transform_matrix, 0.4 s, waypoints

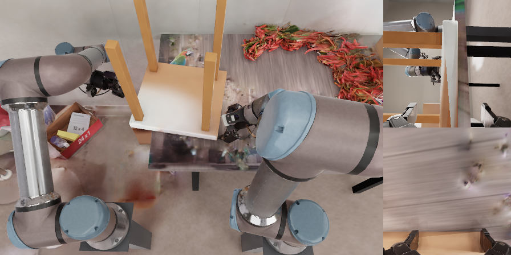R 380 -94 15, 9 56 -83, -99 15 -1, 88. L 560 293 18, -34 -94 0, 0 0 -100, 88. Camera -109 -3 984, 45 2 -89, 2 -100 -1
right matrix: -0.123 -0.988 0.091 0.380 -0.817 0.152 0.556 -0.094 -0.563 -0.006 -0.827 0.015; gripper: 0.088
left matrix: -0.940 0.001 -0.340 0.560 0.340 -0.004 -0.940 0.293 -0.002 -1.000 0.003 0.018; gripper: 0.088

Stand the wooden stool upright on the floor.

right matrix: -0.145 -0.985 0.097 0.370 -0.815 0.174 0.552 -0.114 -0.561 0.001 -0.828 0.059
left matrix: -0.941 0.001 -0.340 0.560 0.340 -0.004 -0.941 0.293 -0.002 -1.000 0.004 0.018
